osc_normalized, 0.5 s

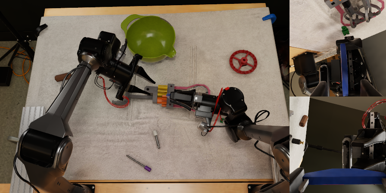R 286 -18 150, 20 98 1, -24 4 97, 77. L 310 60 181, -23 -79 -57, 88 -42 23, 31. Camera -33 17 968, 37 6 -93, 0 -100 -7

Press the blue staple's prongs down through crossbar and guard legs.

[0.000, 0.002, 0.000, -0.003, -0.006, 0.003, 0.28, -0.002, 0.000, 0.001, 0.006, -0.004, -0.003, 0.36]
